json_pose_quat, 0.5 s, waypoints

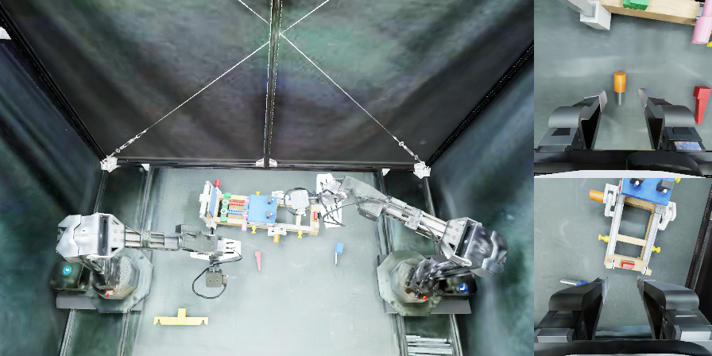R 182 -156 213, 12 17 -98, 98 12 14, 31. L 96 152 55, 17 0 -99, 5 -100 1, 39. Camera -215 28 1236, 44 -2 -90, 1 -100 3
{"right": {"position": [0.182, -0.156, 0.213], "rotation": [0.010, -0.654, -0.750, -0.101], "gripper": 0.031}, "left": {"position": [0.096, 0.152, 0.055], "rotation": [0.003, 0.996, 0.025, 0.085], "gripper": 0.039}}

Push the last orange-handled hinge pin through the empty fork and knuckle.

{"right": {"position": [0.181, -0.155, 0.213], "rotation": [0.011, -0.655, -0.748, -0.102], "gripper": 0.032}, "left": {"position": [0.097, 0.155, 0.046], "rotation": [-0.007, 0.996, 0.030, 0.082], "gripper": 0.040}}
